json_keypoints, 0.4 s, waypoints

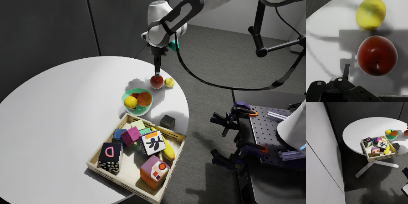R 615 -288 110, -2 -1 -100, -16 99 -1, 89. Camera 484 518 686, 14 -70 -70, -98 -19 0
{"arm": {"points": [616.9, -286.2, 230.4, 623.3, -341.5, 110.8, 605.9, -233.6, 110.0]}}

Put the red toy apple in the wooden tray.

{"arm": {"points": [619.3, -285.2, 145.5, 628.5, -338.8, 25.3, 609.8, -231.2, 25.6]}}
